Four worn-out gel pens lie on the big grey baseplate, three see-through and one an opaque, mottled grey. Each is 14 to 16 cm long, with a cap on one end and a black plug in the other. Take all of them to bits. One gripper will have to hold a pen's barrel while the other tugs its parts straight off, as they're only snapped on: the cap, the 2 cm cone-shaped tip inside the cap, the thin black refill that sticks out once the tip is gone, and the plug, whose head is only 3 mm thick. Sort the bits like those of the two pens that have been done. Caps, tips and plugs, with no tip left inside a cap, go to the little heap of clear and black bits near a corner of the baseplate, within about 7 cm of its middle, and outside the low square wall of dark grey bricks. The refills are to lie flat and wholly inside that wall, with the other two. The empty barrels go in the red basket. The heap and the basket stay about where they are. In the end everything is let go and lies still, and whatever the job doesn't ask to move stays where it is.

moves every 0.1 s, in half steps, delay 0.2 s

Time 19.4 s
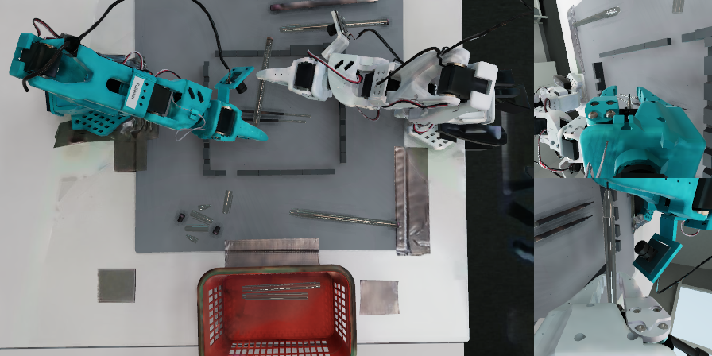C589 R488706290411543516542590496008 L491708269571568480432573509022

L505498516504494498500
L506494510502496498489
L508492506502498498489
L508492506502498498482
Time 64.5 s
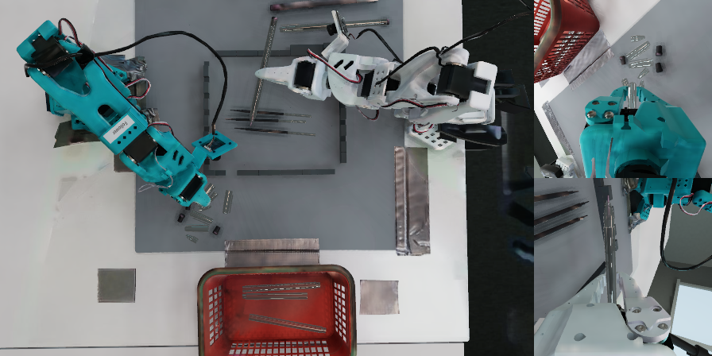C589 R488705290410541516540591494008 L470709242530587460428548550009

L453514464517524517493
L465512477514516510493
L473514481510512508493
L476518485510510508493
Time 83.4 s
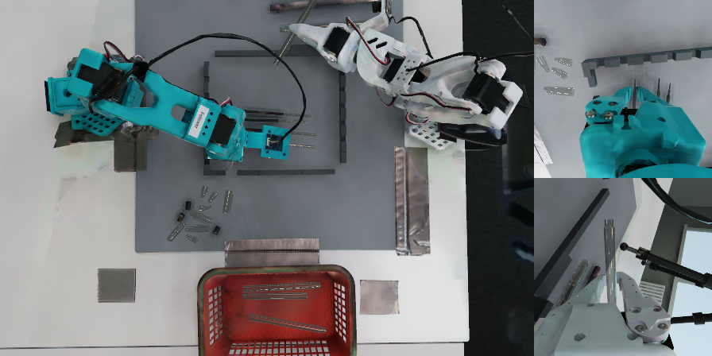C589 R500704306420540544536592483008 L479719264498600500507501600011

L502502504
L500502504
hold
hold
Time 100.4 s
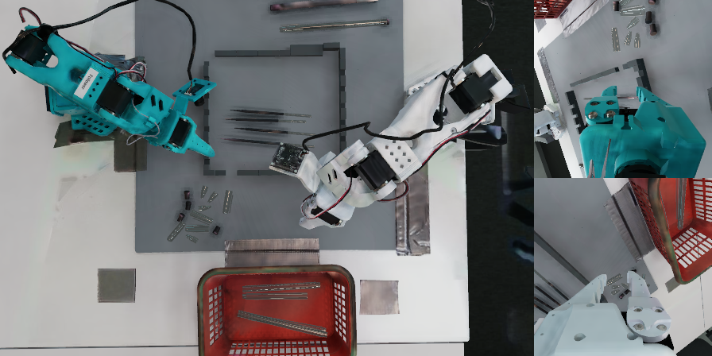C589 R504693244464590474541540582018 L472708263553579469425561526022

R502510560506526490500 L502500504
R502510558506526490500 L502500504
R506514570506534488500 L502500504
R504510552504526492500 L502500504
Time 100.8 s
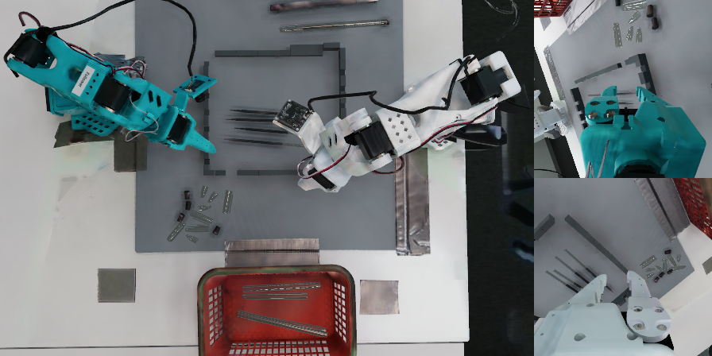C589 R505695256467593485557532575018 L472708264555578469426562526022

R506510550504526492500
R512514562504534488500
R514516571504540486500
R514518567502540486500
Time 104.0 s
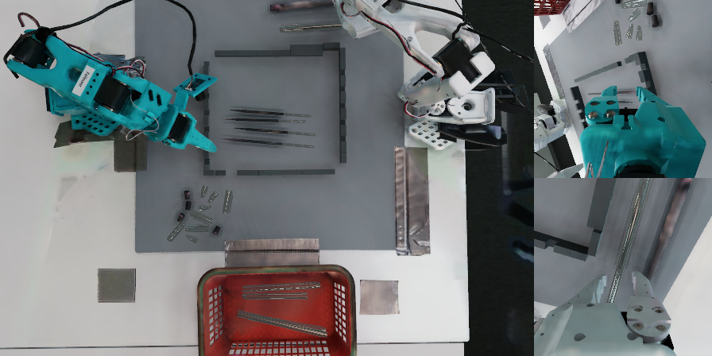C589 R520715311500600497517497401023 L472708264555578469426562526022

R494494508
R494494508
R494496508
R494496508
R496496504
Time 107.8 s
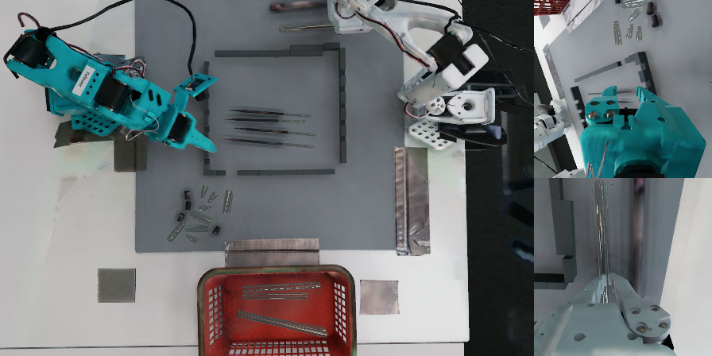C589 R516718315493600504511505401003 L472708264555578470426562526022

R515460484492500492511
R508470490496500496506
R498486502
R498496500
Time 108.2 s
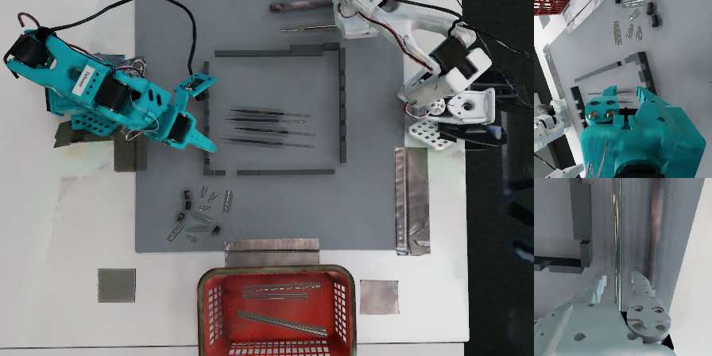C589 R519715312500600498511498401023 L472708264555578470426562526022

R498496500
R498496500
R498496500
hold
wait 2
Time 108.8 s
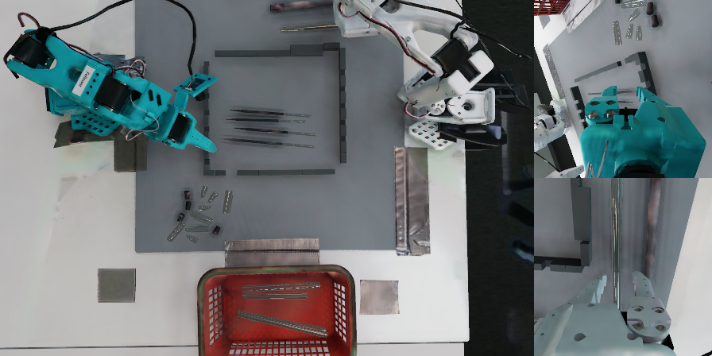C589 R519714312499600499512499401023 L472708264555578470426562526022

hold
R502514500
R502524500
R504528496
R508528492494500496500
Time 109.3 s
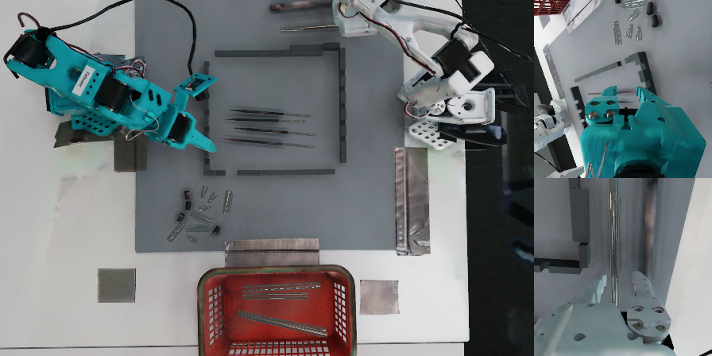C589 R517714314495600503512503401023 L472708264555578470426562526022

R512528488492500494500
R514528488492500494500
R514528488492500494500
R514524486492500492500
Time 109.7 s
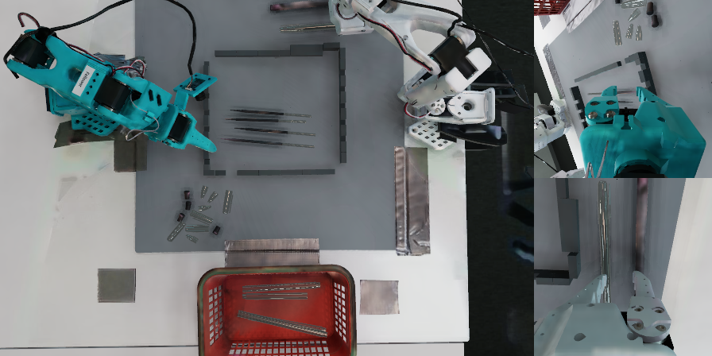C589 R516717314493600504511505401023 L472708264555578470426562526022

R512518494492502492489
R514518498490504492489
R514518496490504492493
R514520490490502492485
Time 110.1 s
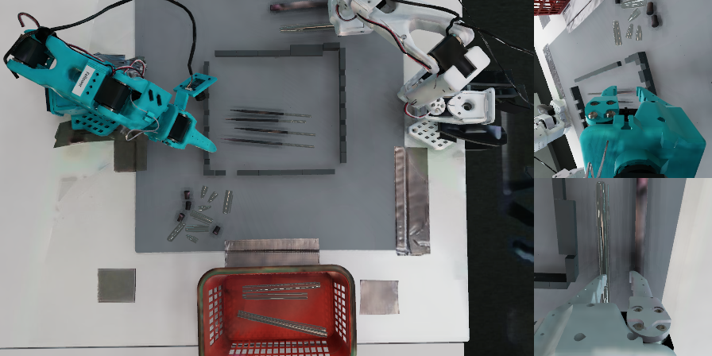C589 R516717315493600505511505401015 L472708264555578470426562526022

R514520490490502492487
R514520490490502492495
R514518492490502492500
R514518492490502492500
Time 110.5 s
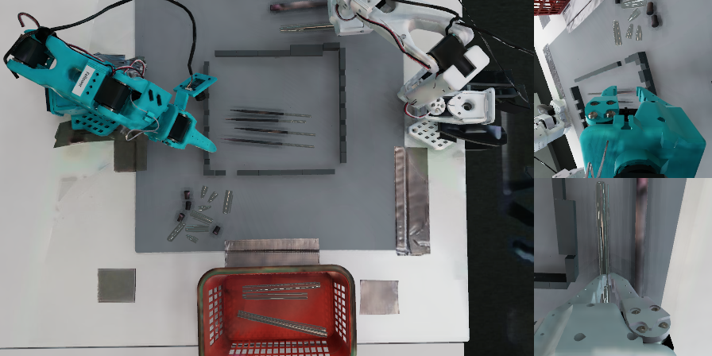C589 R516717315493600504511505401000 L472708264555578470426562526022

R514520490490502492500
R514520490490502492500
R514518492490502492500
R514518492490502492500
R514520490490502492500
R514520490490502492500
R514520490490502492500
R514520490490502492500
R514518492490502492500
R514518492490502492500
R514520490490502492500
R515520484490500490516
R517520479490498490516
R515490482492498492521
R514462486492500492511
R508470492496500496506
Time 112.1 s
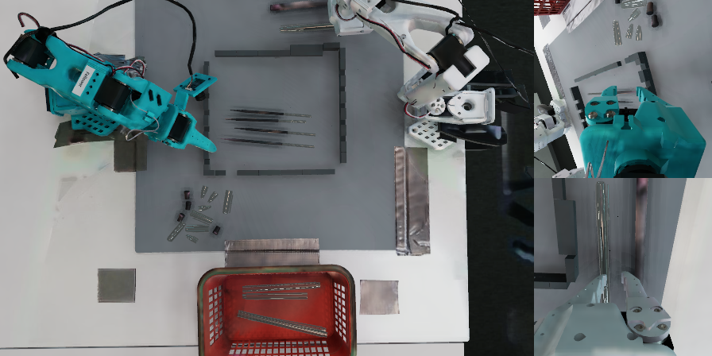C589 R517717313496600502511502401018 L472708264555578470426562526022

R498490502
hold
hold
R500514500
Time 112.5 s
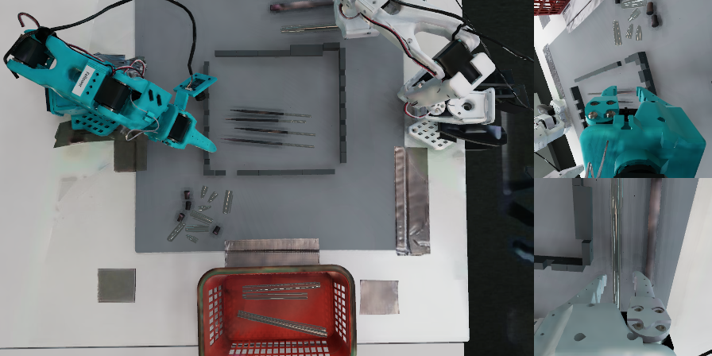C589 R519714312499600499512499401024 L472708264555578470426562526022

R500524502
R504528498
R508528494494500496500
R510528490492500494500
R512528488492500492500
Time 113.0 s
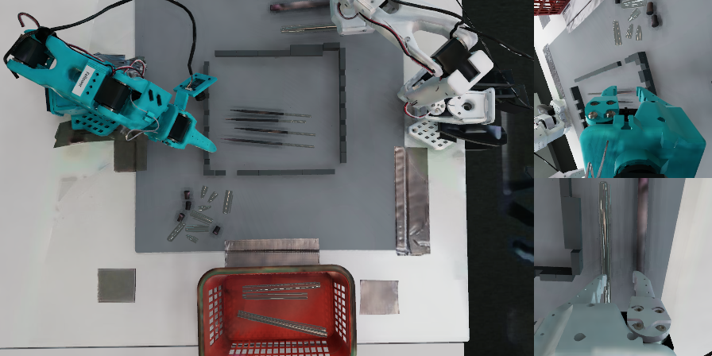C589 R517715314494600504511505401024 L472708264555578470426562526022

R512528488492500494500
R512522488492500494500
R514518492492502492489
R514518498492504492489
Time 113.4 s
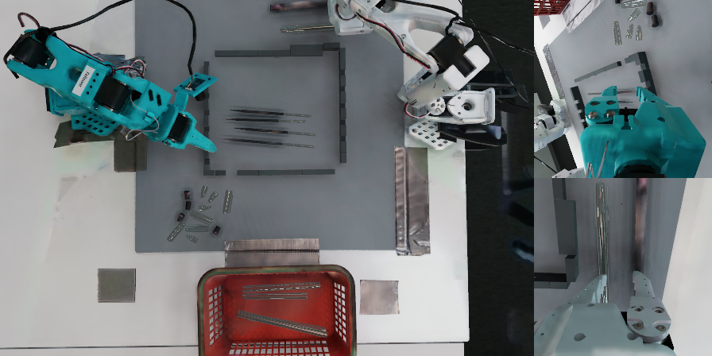C589 R516717315493600505511505401024 L472708264555578470426562526022

R514518496490504492480
R514518492490502492485
R516520489490502490494
R516520489490502490500
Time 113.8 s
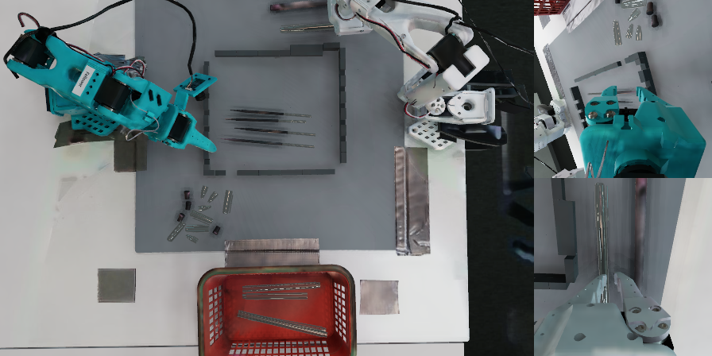C589 R516717315493600504511505401000 L472708264555578470426562526022

R514518490490502492500
R514518492490502492500
R514518492490502492500
R514520490490502492500
R516520489490502490500
R516518491490502492500
R514518490490502492500
R514518492490502492500
R514518492490502492500
R514520490490502492500
R514520490490502492500
R516520491490502490500
R516520491490502492500
R515518484490500492516
R515518478490496492516
R515490482492498492521
R514462486492500492512
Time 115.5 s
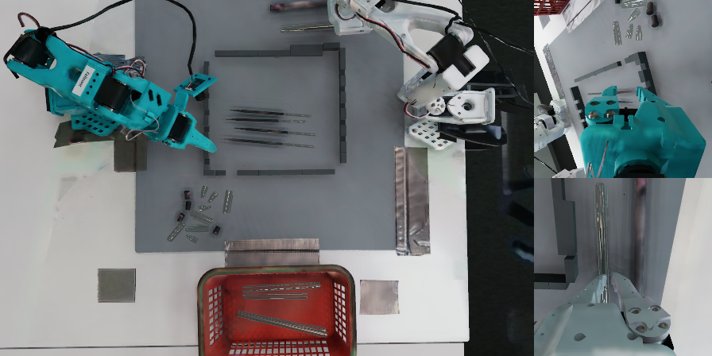C589 R516717315493600504511505401012 L472708264555578470426562526022

R508472492496500496506
R500490502
hold
hold
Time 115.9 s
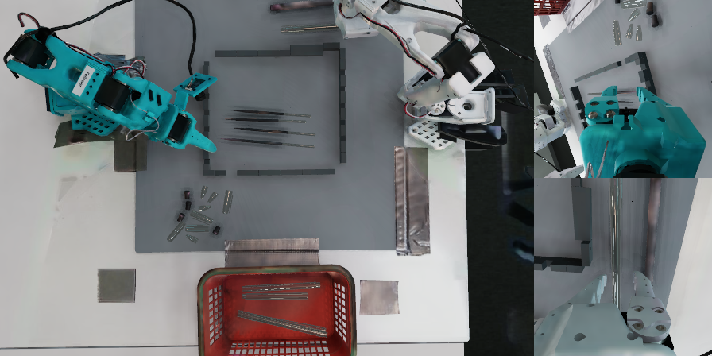C589 R519714312499600499512499401024 L472708264555578470426562526022

R504512498
R506522496498498500500
R510528492
R514528488494500496500
R514522486492500494500
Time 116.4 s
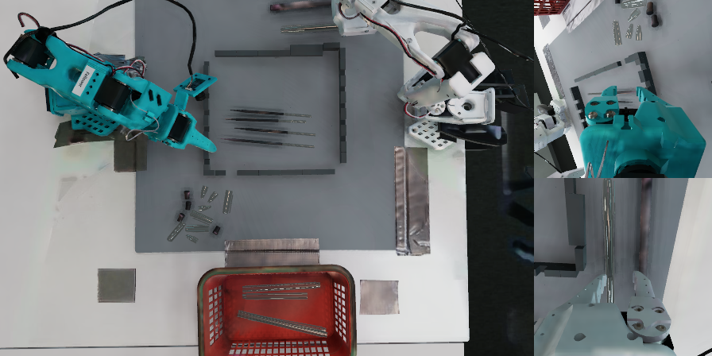C589 R517715313494600503511504401024 L472708264555578470426562526022

R514522488492500494500
R512526488492500494500
R514528488492500492500
R514524488492500494500
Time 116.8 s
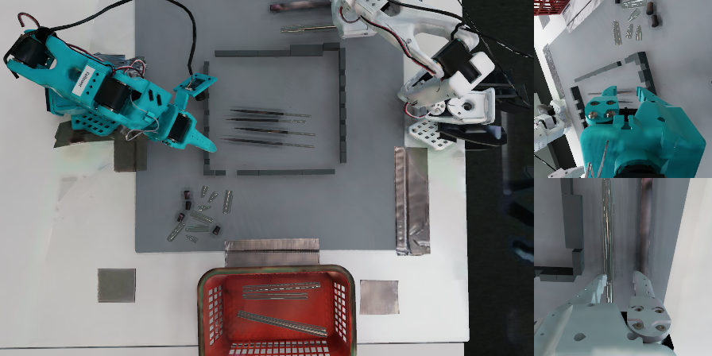C589 R517717313494600504511504401024 L472708264555578470426562526022

R514518488492500494492
R516518487490500492492
R515518484490500492495
R517518485490500492500
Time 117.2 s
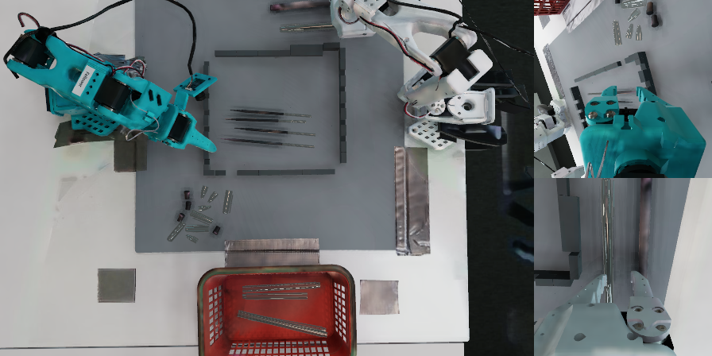C589 R517717314493600505511505401017 L472708264555578470426562526022

R516518487490500492500
R512514488492500494500
R510512492492502494494
R510512496492504494494
R510514494492502494485
R510514492492502494488
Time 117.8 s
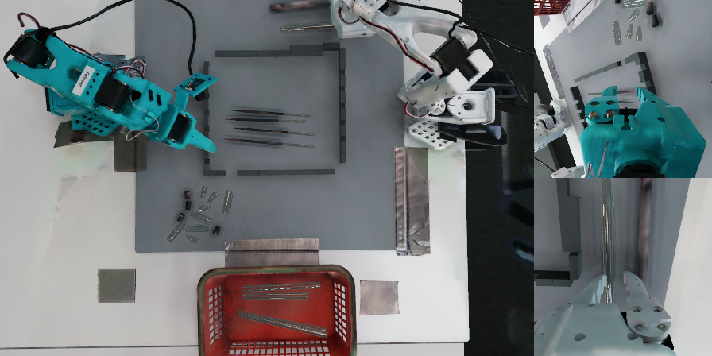C589 R517718314493600505511505401012 L472708264555578470426562526022

R510512492492502494500
R510514492492502494500
R510514494492502494500
R510512492492502494500
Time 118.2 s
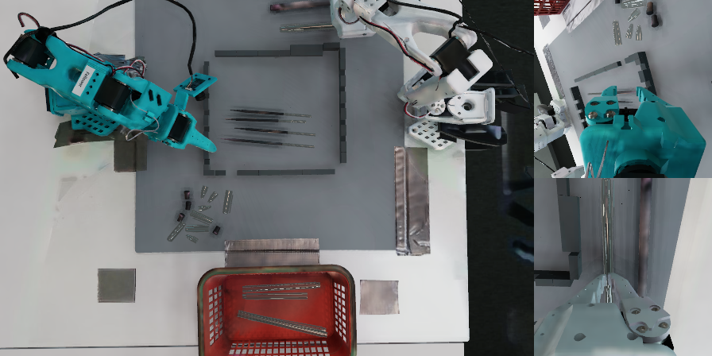C589 R517718314493600505511505401000 L472708264555578470426562526022

R510514492492502494500
R510514492492502494500
R510512492492502494500
R510512494492502494500
R510514494492502494500
R510514492492502494500
R510514492492502494500
R510512492492502494500
R512512488492500494516
R512514486492498494516
R510486486494498494517
R510456488494500494508
R506466492
R494482506504500504500
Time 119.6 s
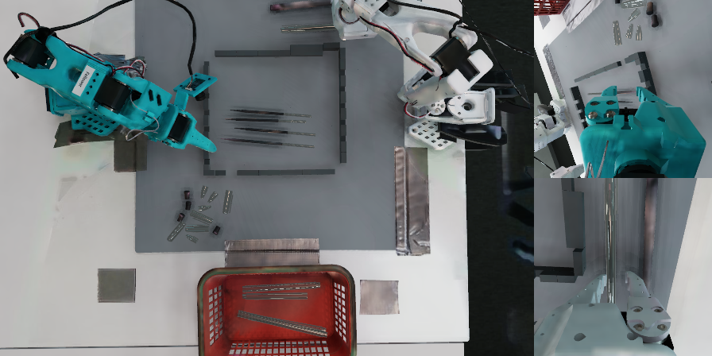C589 R521717310501600496511496401019 L472708264555578470426562526022

R492488510506500506500
R492488510506500506500
R492488510506500506500
R492488510506500506500
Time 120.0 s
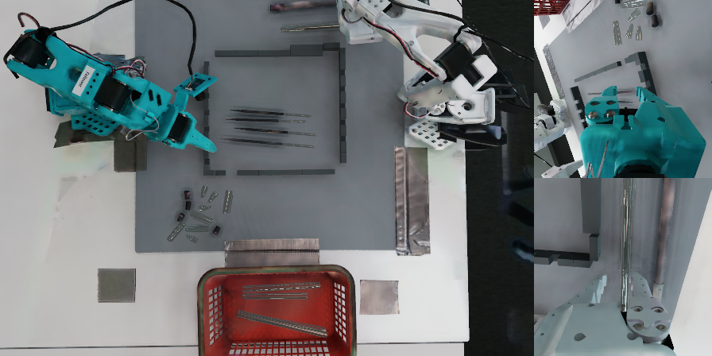C589 R521716309501600496511496401020 L472708264555578470426562526022

R494492508504500504500
R496494504
R498496502
hold
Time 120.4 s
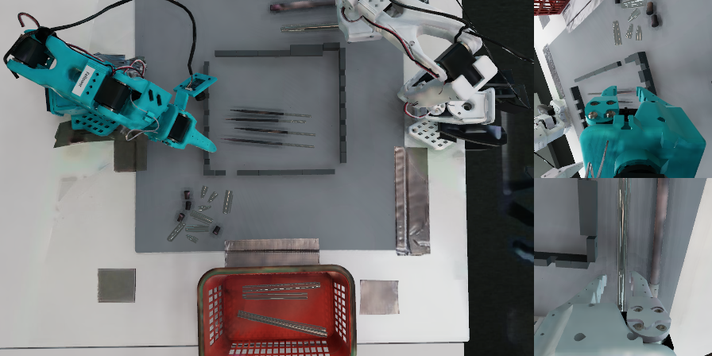C589 R520715310500600498511498401020 L472708264555578470426562526022

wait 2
R500504498502502502510
R500510494502504502510
R502510492500502500507
R504514492
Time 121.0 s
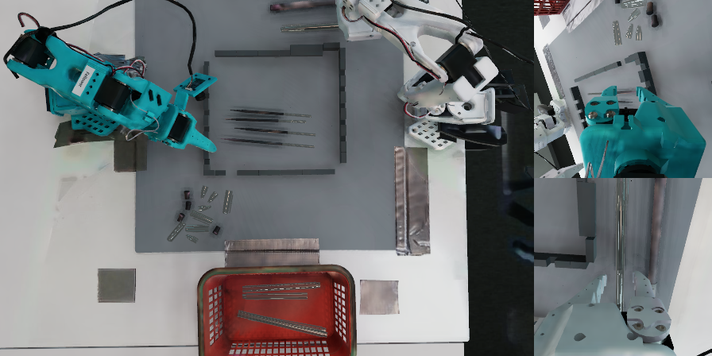C589 R519714312497600501511501401028 L472708264555578470426562526022

R506520488496502496500
R508520486494502494500
R510522486492500494500
R510526486494500494500
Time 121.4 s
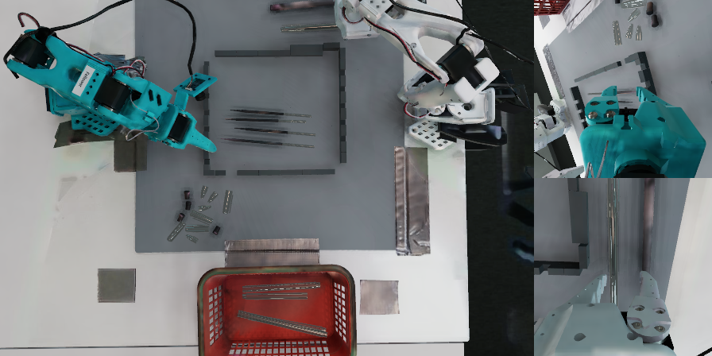C589 R518714312494600504510504401030 L472708264555578470426562526022

R511524484492500494500
R510524486492500492500
R510526486492500494500
R511524484492500492500
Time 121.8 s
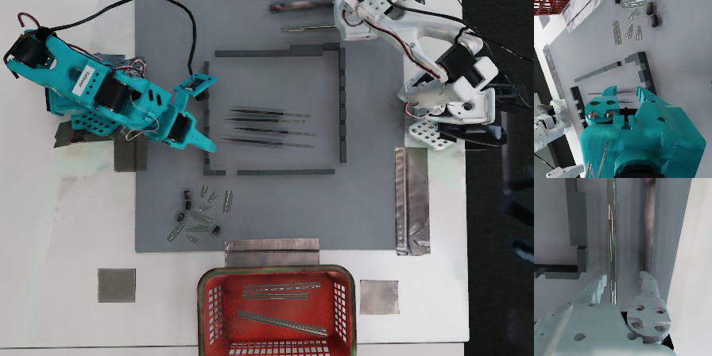C589 R518716312493600504510505401030 L472708264555578470426562526022

R512524486492500492500
R510526486492500494500
R511522484492500494500
R513518484492500492500
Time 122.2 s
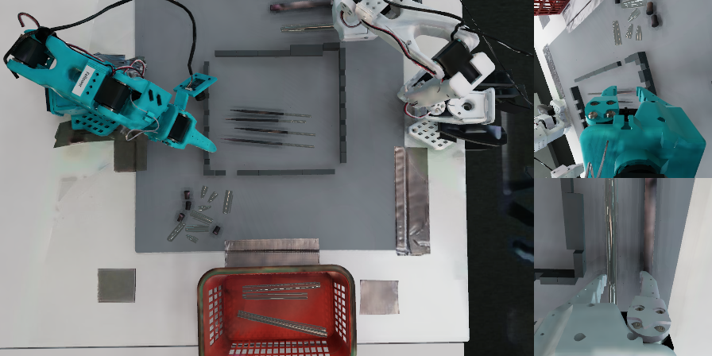C589 R518718313493600504510505401030 L472708264555578470426562526022

R513514484492500492500
R513514484492500492500
R510514486492500494500
R513514484492500494500
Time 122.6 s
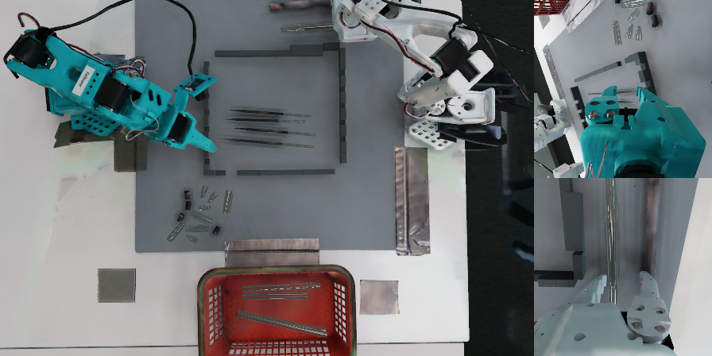C589 R518719312494600504510504401030 L472708264555578470426562526022

R508508490
R500500500500500500500
hold
hold
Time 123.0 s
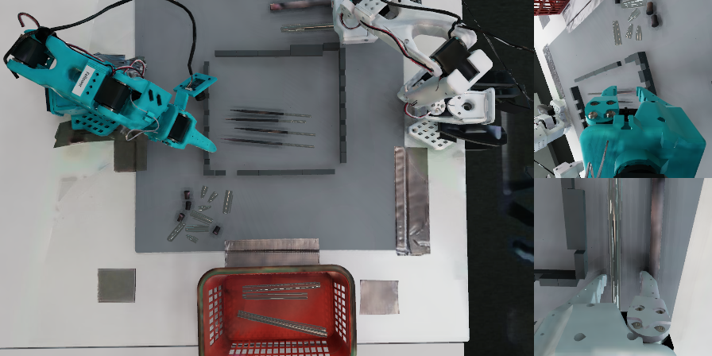C589 R518720312495600503510503401030 L472708264555578470426562526022

hold
R502502498500500500489
R502502498500500500489
R502502498500500500482
R504504496498500498487
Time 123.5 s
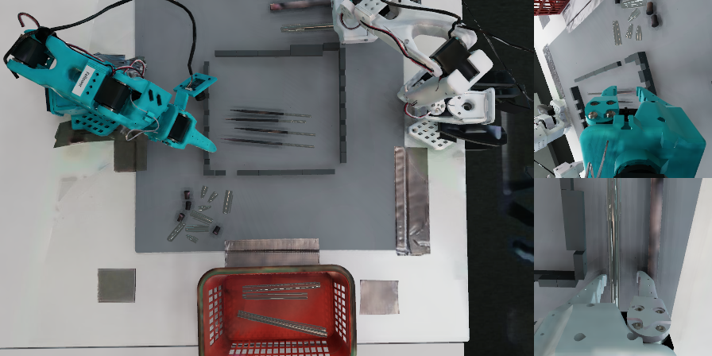C589 R518720312494600504510504401022 L472708264555578470426562526022

R504504496498500498484
R504504496500500500490
R502504498500500500492
R502504498500500500492
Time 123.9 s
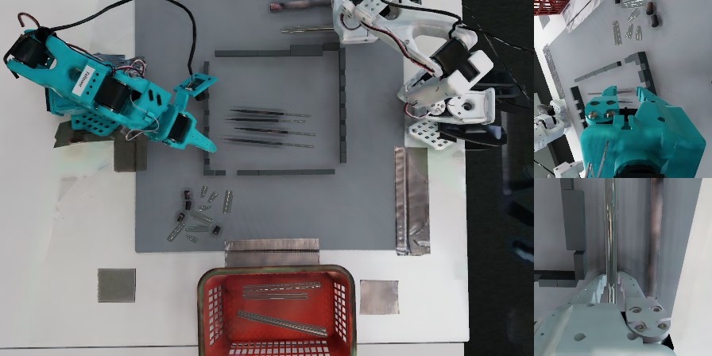C589 R518720312494600504510504401009 L472708264555578470426562526022

R502502498498500498492
R502504498
R502504498
R502502498
hold
R502504498
R502504498
R502502498
R494476492504490504492
R484450487510480508492
R474450491515472517492
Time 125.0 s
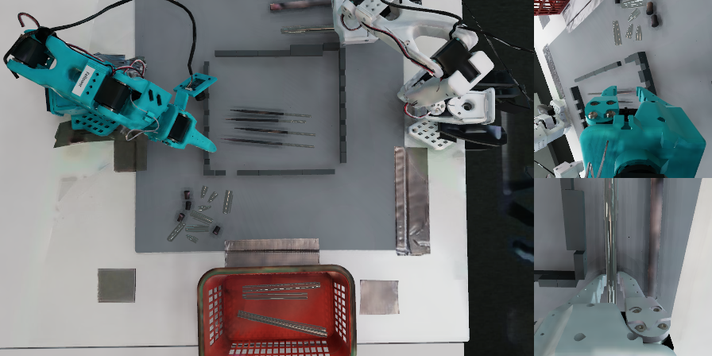C589 R519719311495600502511503401009 L472708264555578470426562526022

R468460497521470523492
R470472495521470523492
R472478491519470521492
R470480491521470523492
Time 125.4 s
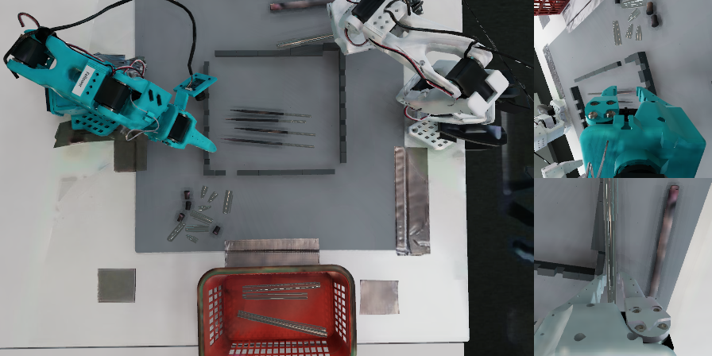C589 R515713307486599509529513405009 L472708264555578470426562526022

R468480491521470523492
R470482491521470523492
R470482491521472523492
R470482491521472523492
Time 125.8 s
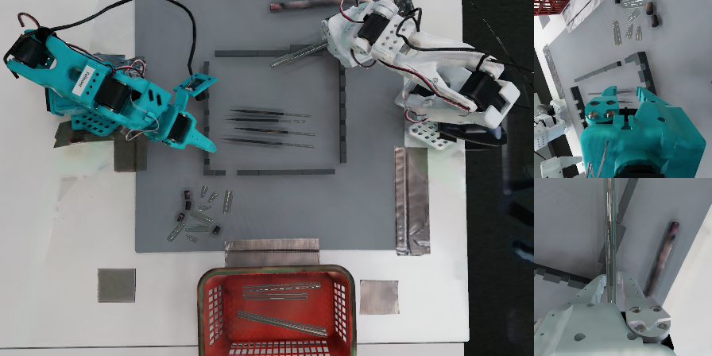C589 R510711304471594516546528416009 L472708264555578470426562526022

R468482491521472525492
R470484489521472525492
R470484487521472525492
R468482487521472525492
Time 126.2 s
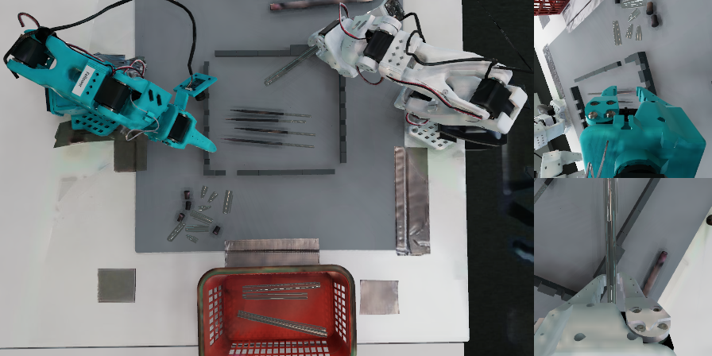C589 R506710301456588521556544430009 L472708264555578470426562526022

R470484489521474525492
R470484489521474525492
R468482487521474525492
R468482485521474527492 L516498499498498496500
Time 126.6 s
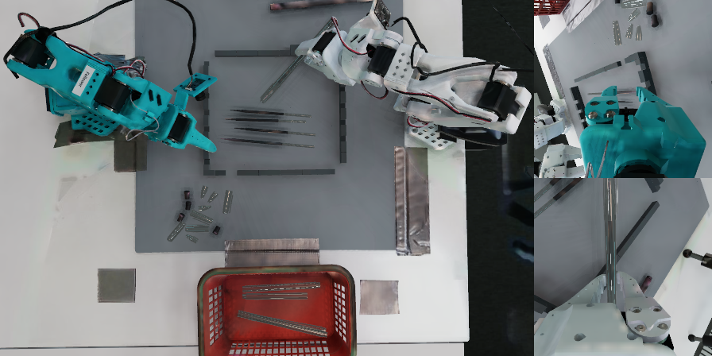C589 R501709298441578522560560448009 L472708264555578470426562526022

R468484485521476527492 L530498495496494492500
R470486485521476525492 L534502495496494492500
R473490483521478523492 L534504495496494494500
R474490485519480521492 L532502497498494496500
